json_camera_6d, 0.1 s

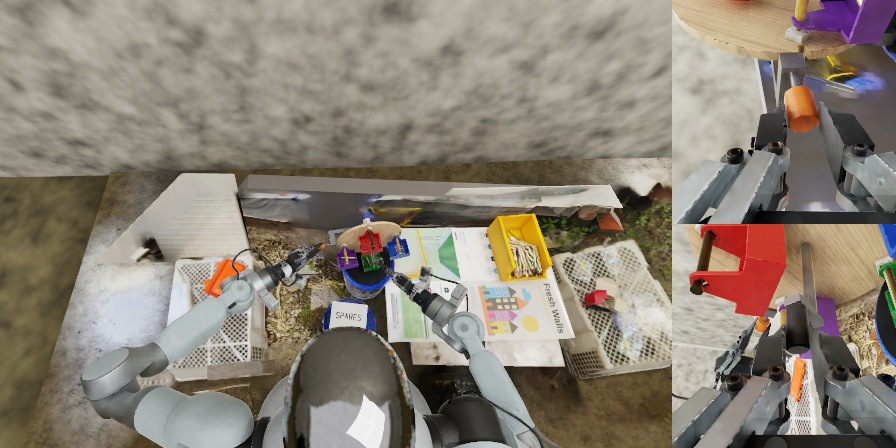R 141 128 1107, -69 -51 51, 36 37 86, 14. L -51 72 1160, 79 -48 38, -10 51 85, 20. Camera 1267, -2 -44 -90
{"right": {"position": [0.141, 0.128, 1.107], "rotation": [0.628, -0.775, 0.066, 0.362, 0.366, 0.857], "gripper": 0.014}, "left": {"position": [-0.051, 0.072, 1.160], "rotation": [0.607, 0.709, -0.359, -0.097, 0.515, 0.852], "gripper": 0.020}}

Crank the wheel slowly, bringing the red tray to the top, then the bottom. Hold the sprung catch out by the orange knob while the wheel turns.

{"right": {"position": [0.135, 0.128, 1.102], "rotation": [0.626, -0.776, 0.069, 0.355, 0.363, 0.862], "gripper": 0.007}, "left": {"position": [-0.051, 0.072, 1.160], "rotation": [0.607, 0.709, -0.359, -0.097, 0.515, 0.852], "gripper": 0.007}}
